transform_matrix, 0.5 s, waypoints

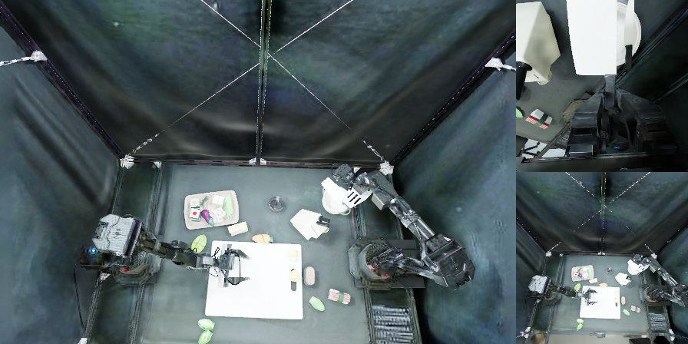R 202 -364 167, 1 0 -100, 67 -74 1, 14. L -38 30 72, -4 -91 -41, 100 -4 -1, 64. Camera -191 22 1252, 42 -2 -91, 2 -100 3
right matrix: 0.744 0.668 0.013 0.202 0.668 -0.744 -0.003 -0.364 0.007 0.011 -1.000 0.167; gripper: 0.014
left matrix: 0.008 0.999 -0.045 -0.038 0.409 -0.044 -0.911 0.030 -0.912 -0.011 -0.409 0.072; gripper: 0.064

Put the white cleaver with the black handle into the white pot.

right matrix: 0.713 0.701 -0.011 0.205 0.701 -0.713 -0.013 -0.362 -0.017 0.001 -1.000 0.108; gripper: 0.007
left matrix: 0.009 0.999 -0.045 -0.038 0.408 -0.045 -0.912 0.030 -0.913 -0.011 -0.408 0.073
